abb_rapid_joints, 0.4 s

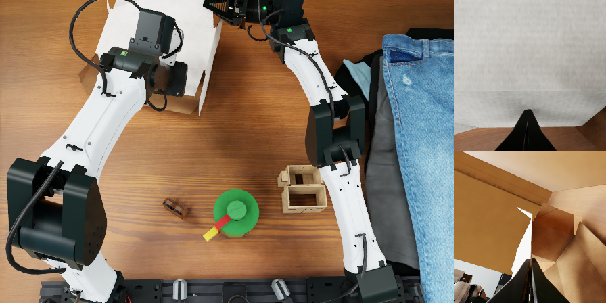R joints 14 169 150 16 -68 67, 614 53 162, 16 99 -2, 36 -8 -93, 2. L joints -15 107 85 -42 -1 -4, 442 136 138, 45 -9 -89, -18 -98 1, 0. Camera 29 35 866, 32 -3 -95, -1 -100 2
T_ROB_R: MoveAbsJ [14.0,168.6,150.0,16.2,-67.9,66.6], vmax, fine, tool0;
T_ROB_R: g_MoveTo 2.3;
T_ROB_L: MoveAbsJ [-15.5,107.1,85.4,-41.6,-1.4,-4.2], vmax, fine, tool0;
T_ROB_L: g_MoveTo 0.0;

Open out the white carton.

T_ROB_R: MoveAbsJ [13.9,169.2,150.9,15.7,-67.4,66.9], vmax, fine, tool0;
T_ROB_R: g_MoveTo 0.0;
T_ROB_L: MoveAbsJ [-15.2,114.6,90.1,-38.1,-1.8,-3.1], vmax, fine, tool0;
